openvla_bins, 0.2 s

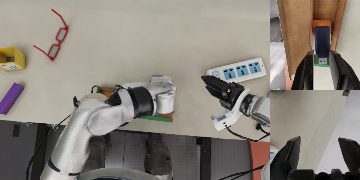R 191 -18 717, -67 -43 61, -45 -42 -79, 52. L 52 29 777, -1 23 97, 7 -97 23, 19. Camera 852, 0 -19 -98

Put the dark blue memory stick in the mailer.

128 128 128 128 128 128 162 133 129 128 129 129 131 23
